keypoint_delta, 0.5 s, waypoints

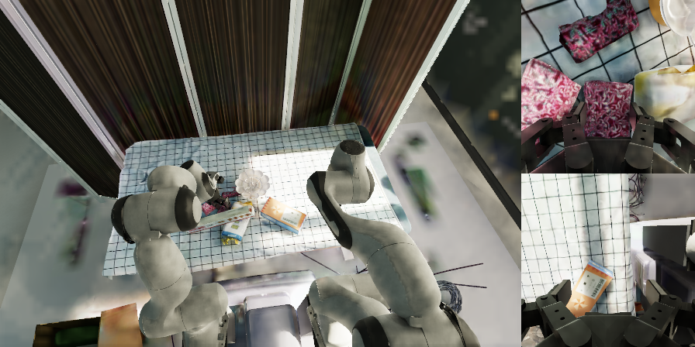R 245 942 480, -1 100 -1, 4 -1 -100, 85. L -196 1210 588, 34 93 -11, 89 -36 -29, 49. Camera 1241, -1 84 54, 100 1 0

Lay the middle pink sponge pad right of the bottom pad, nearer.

L503500500516494495485507504
